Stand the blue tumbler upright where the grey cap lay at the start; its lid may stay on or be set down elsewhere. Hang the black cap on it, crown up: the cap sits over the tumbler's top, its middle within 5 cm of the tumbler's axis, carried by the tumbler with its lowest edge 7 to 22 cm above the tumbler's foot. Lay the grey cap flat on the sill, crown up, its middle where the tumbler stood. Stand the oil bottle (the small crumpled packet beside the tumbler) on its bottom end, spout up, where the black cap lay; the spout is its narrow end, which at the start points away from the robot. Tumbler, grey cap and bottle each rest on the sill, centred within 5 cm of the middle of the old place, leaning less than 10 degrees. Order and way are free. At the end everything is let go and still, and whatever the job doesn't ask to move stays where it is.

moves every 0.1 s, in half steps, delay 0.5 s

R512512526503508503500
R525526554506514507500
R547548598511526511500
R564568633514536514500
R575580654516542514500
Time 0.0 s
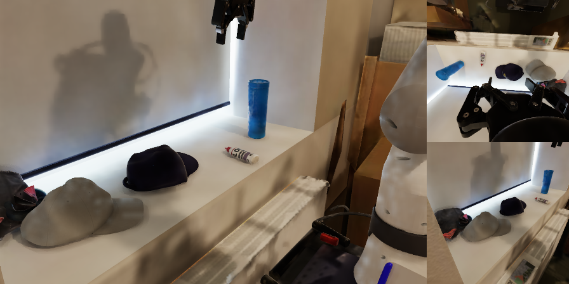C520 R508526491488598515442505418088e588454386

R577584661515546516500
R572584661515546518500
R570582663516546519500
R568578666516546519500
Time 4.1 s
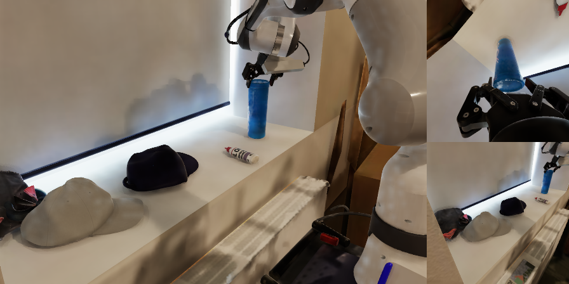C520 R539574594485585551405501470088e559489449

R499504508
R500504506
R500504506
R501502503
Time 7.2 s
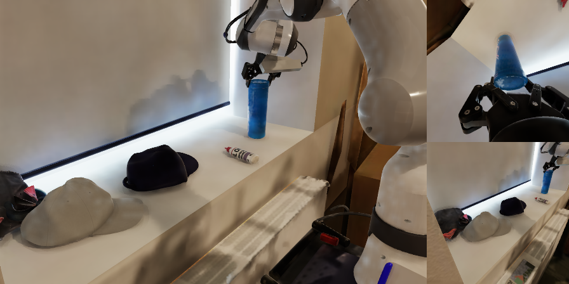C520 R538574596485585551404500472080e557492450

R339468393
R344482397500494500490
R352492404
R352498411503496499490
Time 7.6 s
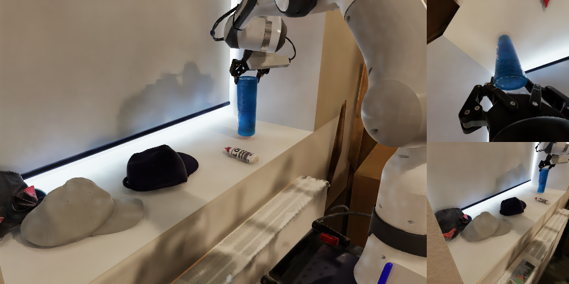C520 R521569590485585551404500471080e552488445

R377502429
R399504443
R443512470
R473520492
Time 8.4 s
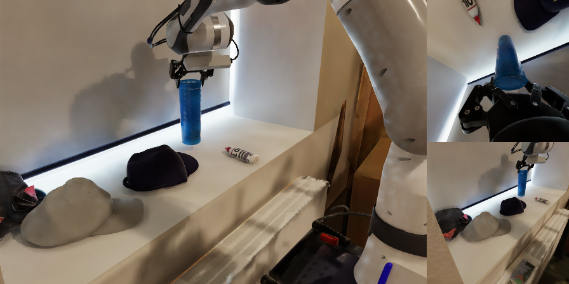C520 R474568561482586548406499467080e537483430

R497494514506500502490
R497490514
R497490514
R497490514
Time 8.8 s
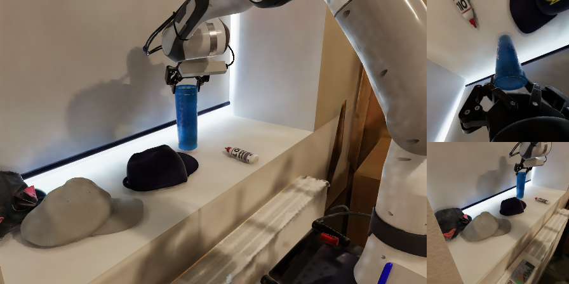C520 R474573560483586548406500467080e535484429

R498502512
R499516508
R500518506
R498516506
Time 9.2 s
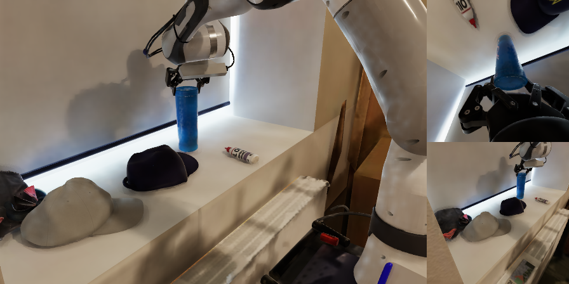C520 R474573561483586549406500467080e535485430

R499510504
R497504503
hold
hold
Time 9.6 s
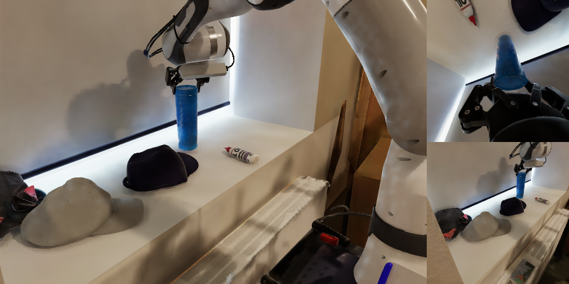C520 R474573561483585550406501467080e534485430

hold
R497502501
R497502501
R496502500
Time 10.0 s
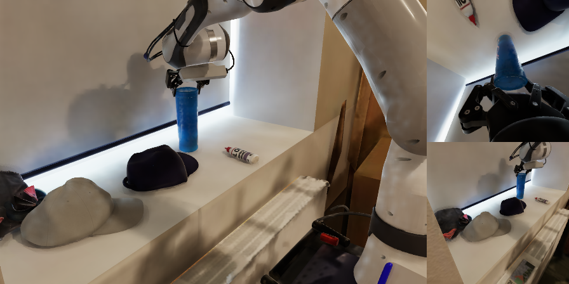C520 R474574562483585551406501467080e534486430

R496502500
R496502499
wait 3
R498502499499498502514
R498502499499498502509
R500502500500498500509
R500502500500498500505
hold
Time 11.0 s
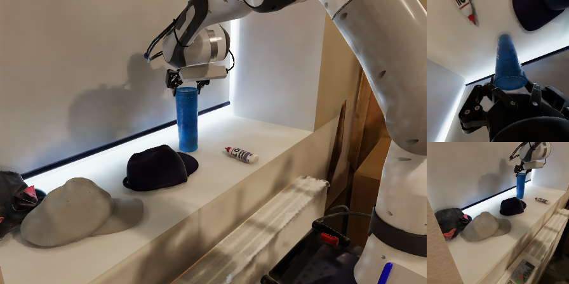C520 R474574562483585550406500467080e534486430

hold
hold
hold
hold
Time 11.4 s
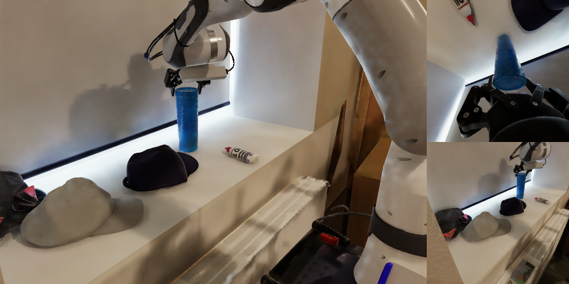C520 R474575562482585550406499467088e535486431

hold
hold
R508484478
R517468455
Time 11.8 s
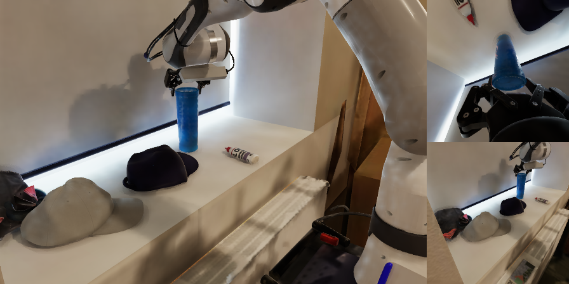C520 R473575562482585550406499466088e535486431

R526446414
R534426374497502497500
R511440338491506497470
R486462313486510497470
R461496302482514497472
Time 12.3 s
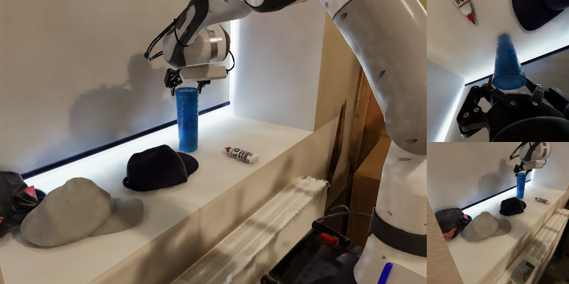C520 R473574562481584551406499466088e535484429

R446518303481516495487
R443528310481518493500
R441528320483518494500
R443524327485520494500
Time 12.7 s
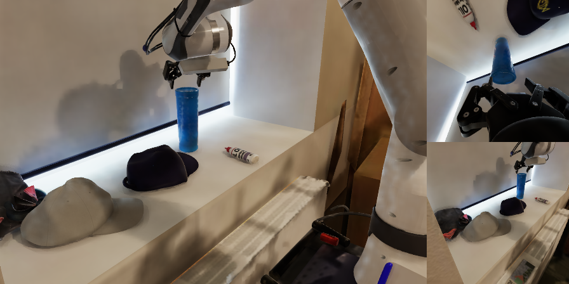C520 R472565548482584551406500467072e536477419

R445520332486520493500
R446516335486520493500
R446514337486518493500
R444512340488518493500
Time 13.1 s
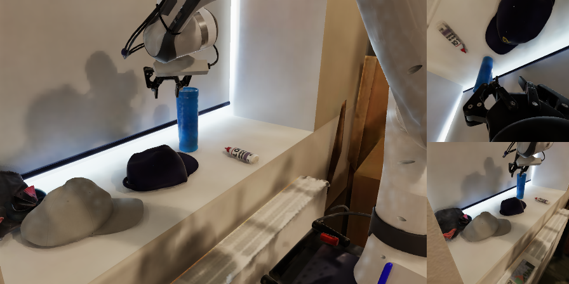C520 R458568520485589544404497473058e536471406

R440508345488520493500
R435508348488520493500
R430510350489520494500
R424518354492520493500
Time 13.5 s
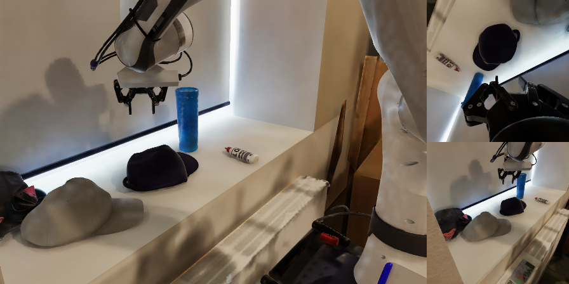C520 R445574495490592537402497480058e533471397

R420526359492520493500
R419534367494518493500
R420538378496516494500
R436534408498514495500
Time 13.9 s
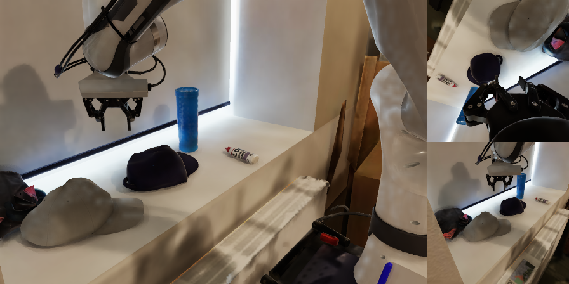C520 R433576469493595529401497487058e531472390

R452528435500512496500
R475514469501510496500
R491504490501508496500
R502496501501508496500
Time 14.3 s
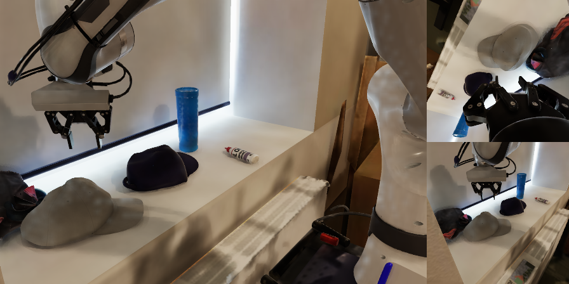C520 R419581444496597524400498493058e525476385

R506492502501508496500
R507492503501508496500
R507494503501508496500
R505494504503508499500
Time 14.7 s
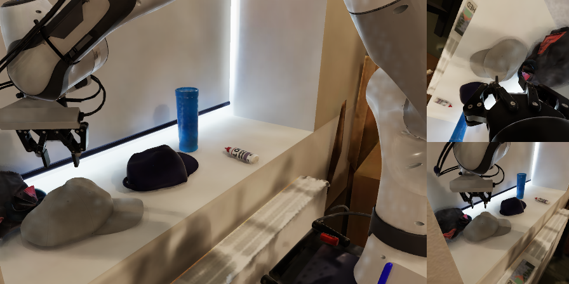C520 R414585438497597524400499493058e522480382

R504496506
R504498506
R503500503
hold
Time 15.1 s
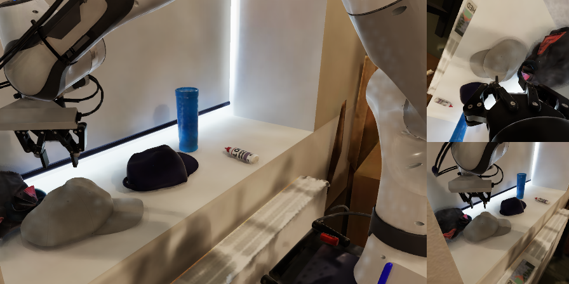C520 R414584437498597523400500495058e521480382

hold
hold
hold
hold
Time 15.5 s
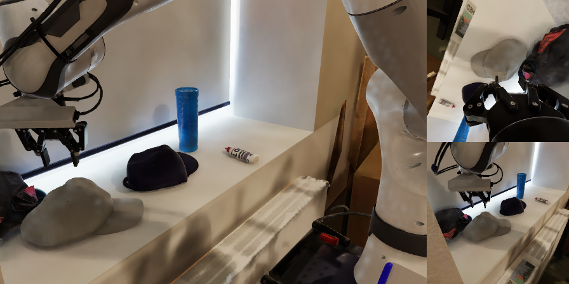C520 R415584438499597523400499498058e521480382

R503500503
hold
hold
R500526506
R498552510
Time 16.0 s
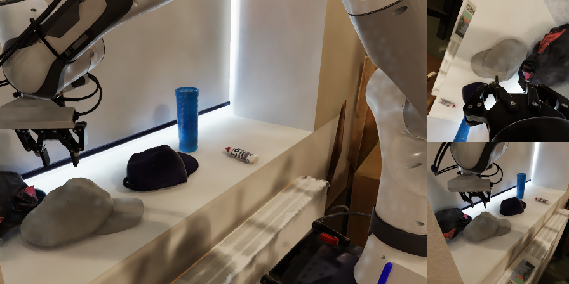C520 R414584438499597524400500498058e521480382

R496576516
R495592519
R494584517
R494570511494500504500
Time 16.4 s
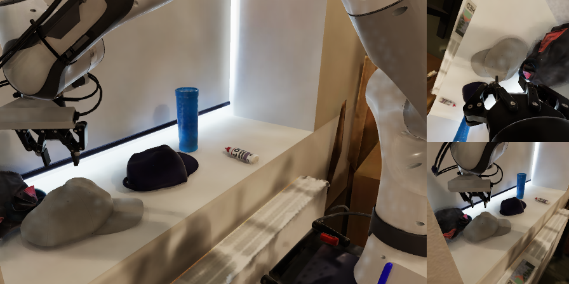C520 R415584438499597525400500497058e520481382

R493542502492500505500
R489520494490502505500
R488506491489502507500
R487500489489502507500
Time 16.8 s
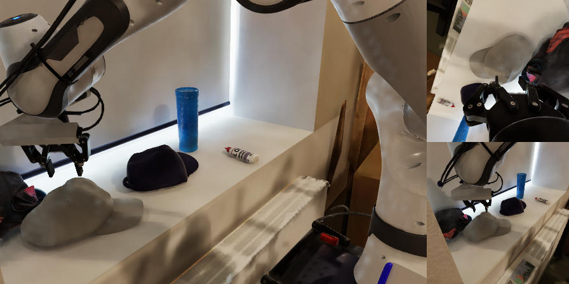C520 R415595441501596528400502497058e517485382

R487500489489502507500
R487500489489502507500
R490500492492500505460
R495498496494498504460
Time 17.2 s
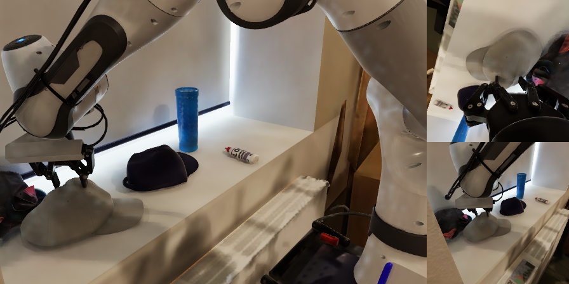C520 R416600443502596529400503497058e515488382

R500498496497496501460
R501498496498496499460
R504498495498498499469
R504498495498498499472
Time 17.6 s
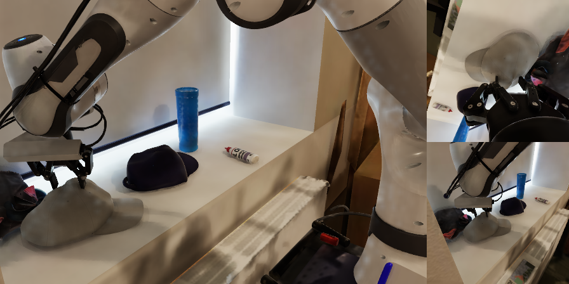C520 R414600442500597526400501498057e515488383

R505498498498500499473
R505498498500500500473
R506498500500500500473
R506498500
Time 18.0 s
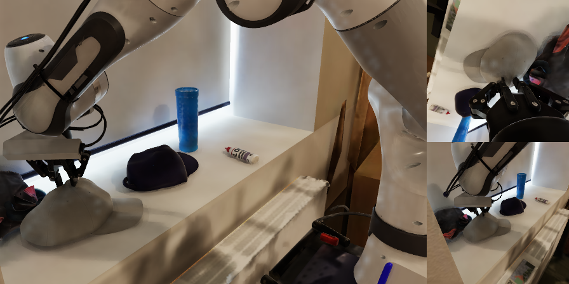C520 R414600442499597525400500497027e515488384

R506500500
R506500500
R504500500
hold
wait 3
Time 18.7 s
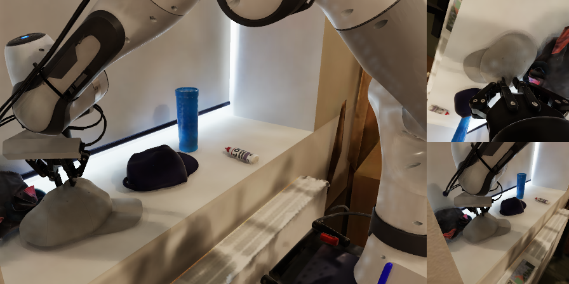C520 R414600442499597524400500497027e515488384

hold
R521480508
R541460515
R581424530
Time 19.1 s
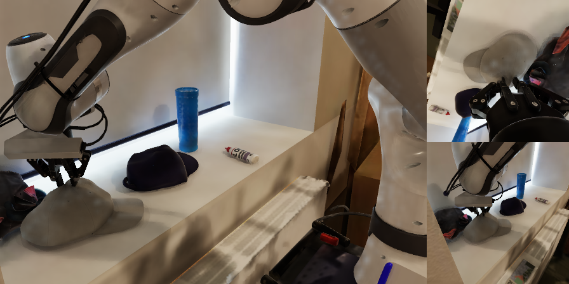C520 R414600441499597524400500497027e516486384

R610394543
R637374551503498497490
R653368548
R666380547501496498490
R672392547
R678420554499494497490
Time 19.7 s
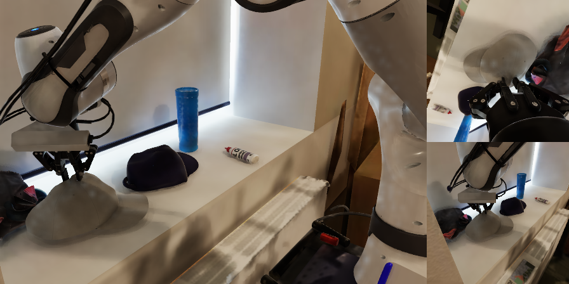C520 R421593445499597524400499497027e522480385

R681442559498494499490
R672466577498494499490
R662480592499492502490
R641486621501492503490
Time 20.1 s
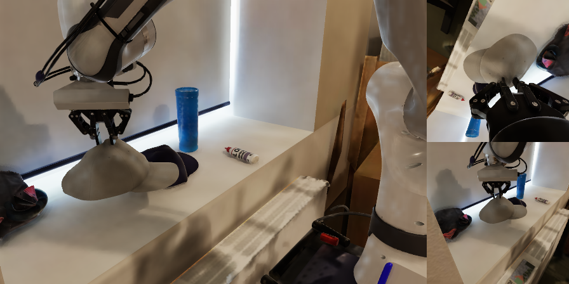C520 R442575455499597525400499496027e540466388

R626486643503494503490
R608484662506494502490
R594482676506496500490
R579484683506496500490
